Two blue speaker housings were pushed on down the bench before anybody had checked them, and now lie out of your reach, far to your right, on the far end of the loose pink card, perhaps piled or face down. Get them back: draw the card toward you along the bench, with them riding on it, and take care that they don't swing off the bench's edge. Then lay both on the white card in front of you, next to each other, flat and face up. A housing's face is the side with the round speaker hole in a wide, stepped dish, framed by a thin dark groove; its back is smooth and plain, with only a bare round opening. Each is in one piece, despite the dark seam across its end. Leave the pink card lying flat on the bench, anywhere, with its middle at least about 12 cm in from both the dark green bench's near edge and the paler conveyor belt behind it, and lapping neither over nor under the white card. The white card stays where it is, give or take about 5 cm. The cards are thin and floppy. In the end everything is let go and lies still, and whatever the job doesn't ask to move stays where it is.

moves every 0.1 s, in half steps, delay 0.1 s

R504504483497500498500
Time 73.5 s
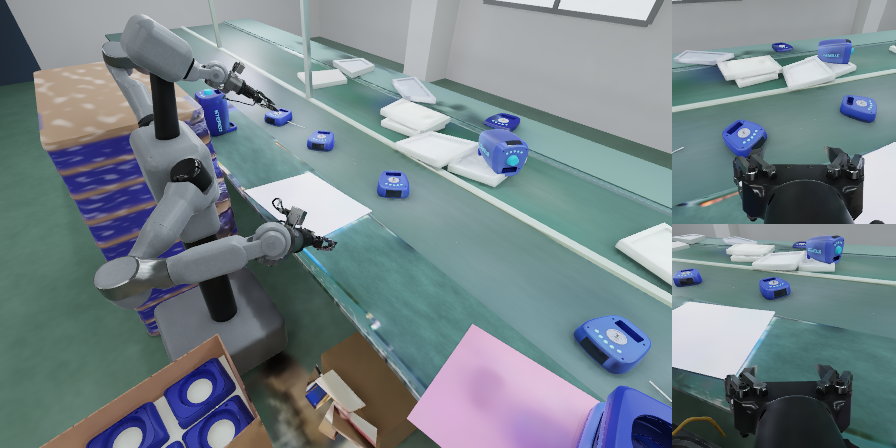C539 R490692465542560569585502447088e373658385 L427656653575560527534499406088e285593607

R511506466491502496500
R523514428481504492494e489446492
R532518403475504487494e487434491
R539528378469508485492
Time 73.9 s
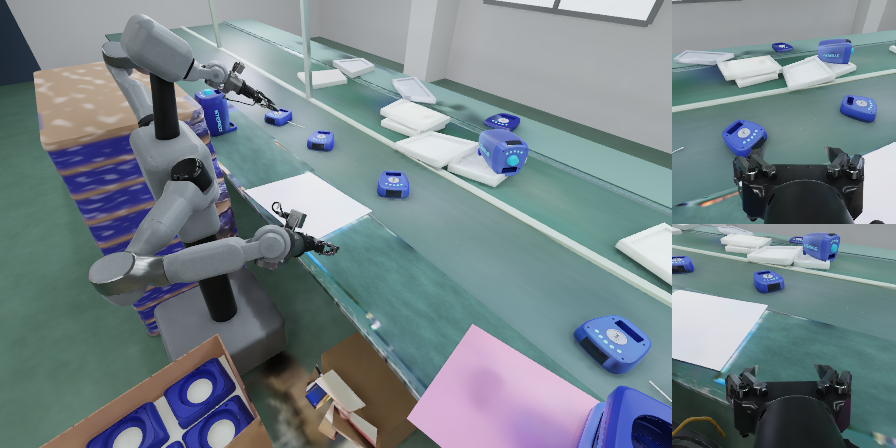C539 R493694456545563563584493447085e372654384 L427656653575560527534499406088e285593607

R543526372467508484495
R544526364467508484494
R544524364465508483500
R542524366465508483494
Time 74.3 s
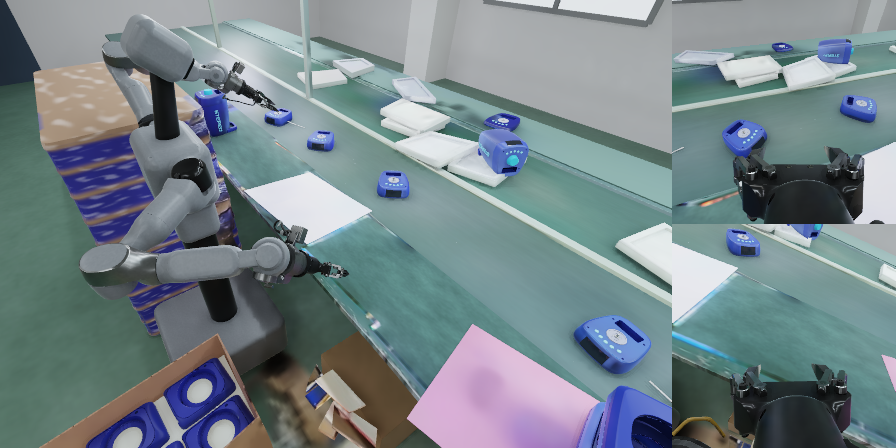C539 R503700426557571542579466448077e370647384 L427656653575560527534499406088e285593607

R541524368467506484500
R540528367467506484494
R541528368467508484500
R540528369469508485495
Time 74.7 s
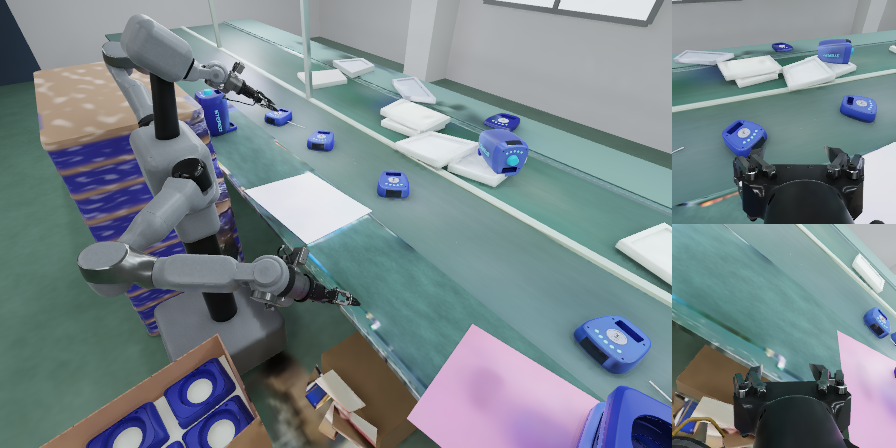C539 R512705399568570521571445456070e371645384 L427656653575560527534499406088e285593607

R540528369467506484500
R539530368467506484494
R540530369469506485500
R540528369467508484494
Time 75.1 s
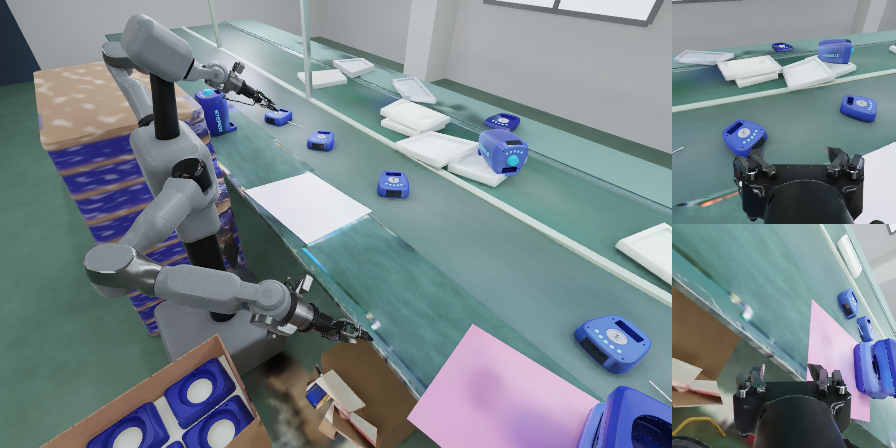C539 R521710372577564502562427470064e374646383 L427656653575560527534499406088e285593607

R539528368468508483500
R535528380471506485500
R533526386472506488500
R523518418480504491500
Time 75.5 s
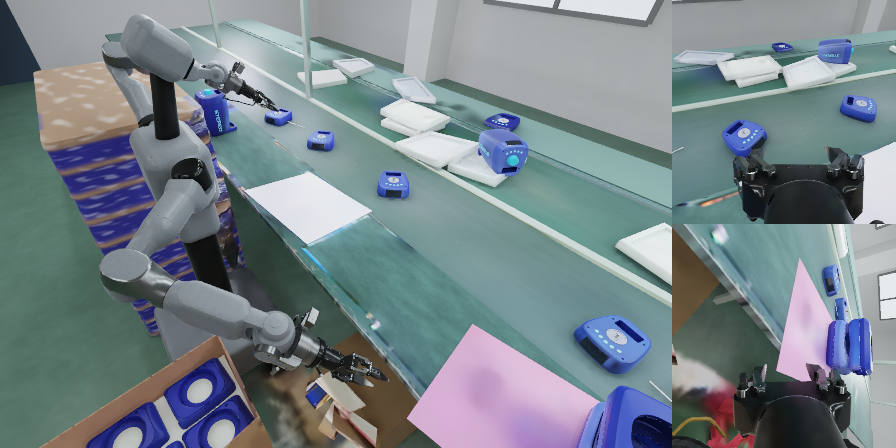C539 R529714348584553486551415486061e381649382 L427656653575560527534499406088e285593607

R513514443489504495500
R507508473494502498500
R503504492
hold
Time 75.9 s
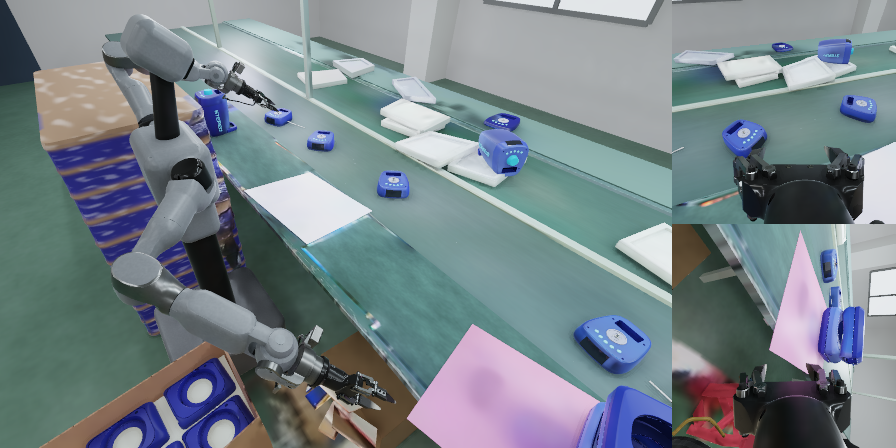C539 R530716341585550481549413490061e385650382 L427656653575560527534499406088e285593607

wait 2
R515508496
R527514492
R550528484
R566540475
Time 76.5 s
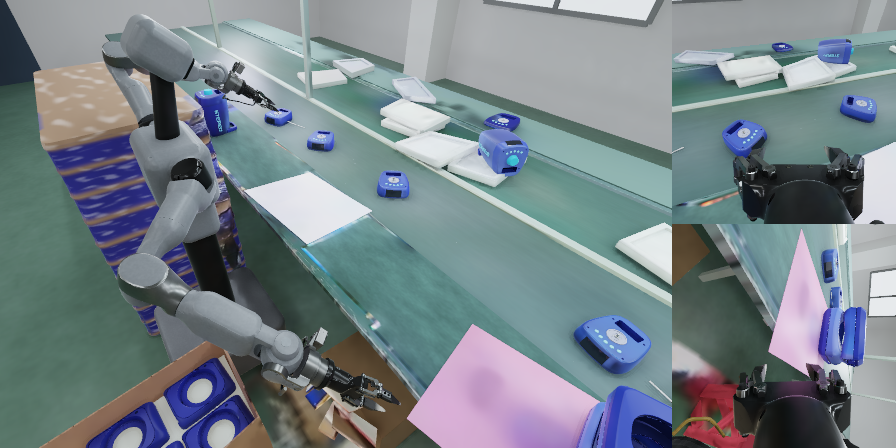C539 R535718340585550482549413490061e390651382 L427656653575560527534499406088e285593607

R571542472
R566542468
R555536470500504500493
R546530476500502500493
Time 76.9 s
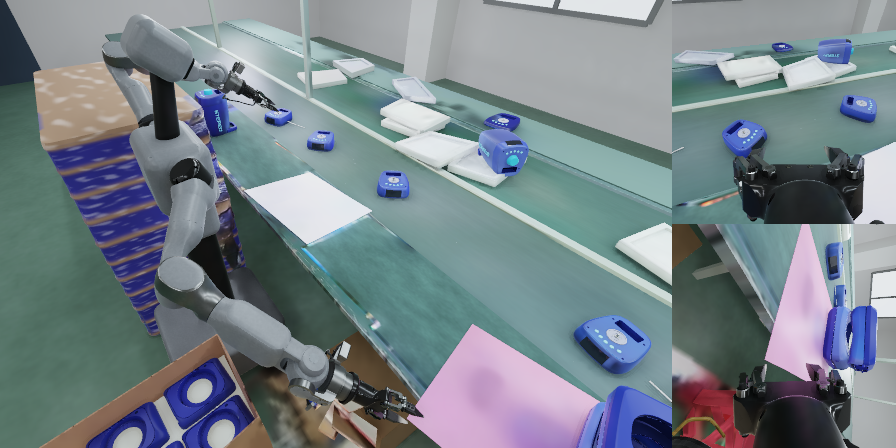C539 R551727336585550482549413490059e409656384 L427656653575560527534499406088e285593607

R540530481500502500493
R540526481
R529520486
R521510488
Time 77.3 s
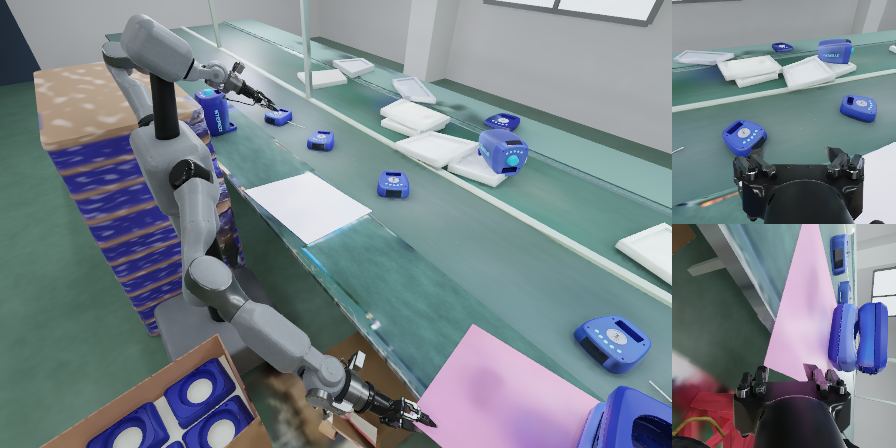C539 R558733333585550482549413490053e421659388 L427656653575560527534499406088e285593607

R509506494500500500460
R504500498500500500460
R501500498500500500460
R500502500500500500475
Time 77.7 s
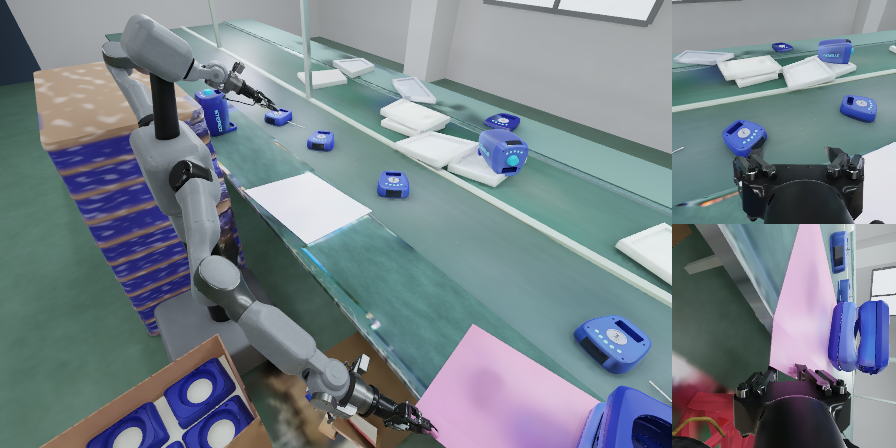C539 R560733333585549482548413490025e424660389 L427656653575560527534499406088e285593607

R497504500500500500475
R497506500502500501476
R496506499
R496506499
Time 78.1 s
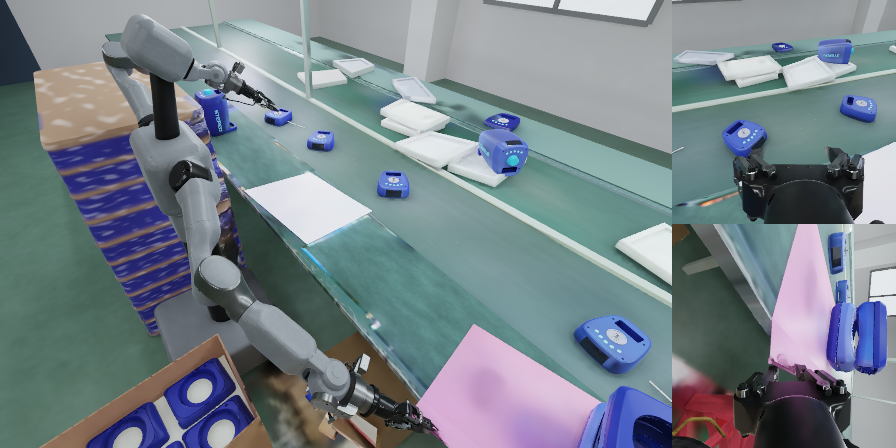C539 R560732333585549482548413490024e424660389 L427656653575560527534499406088e285593607

R496506499
R496506499
R496506499
R496506499
R496506499
R496506499
R496506499
R496506499
R493492500
R488478499
R489474502
